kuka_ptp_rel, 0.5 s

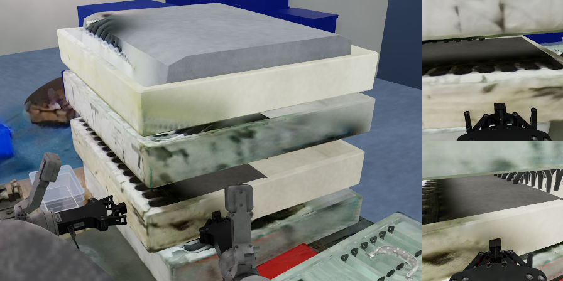R joints 19 12 -23 -68 19 -9 26, 590 -13 181, 73 68 0, 68 -73 0, 0. L joints 2 11 -2 -87 -12 -4 -35, 526 166 179, 85 -52 -3, -52 -85 1, 0. Camera -90 -397 703, 79 46 -42, 51 -86 1

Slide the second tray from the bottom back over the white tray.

R: PTP_REL {A1 0.95, A2 -0.24, A3 -0.07, A4 1.20, A5 0.06, A6 -0.10, A7 0.42}
L: PTP_REL {A1 -0.68, A2 -0.16, A3 0.23, A4 0.58, A5 0.19, A6 0.05, A7 0.12}
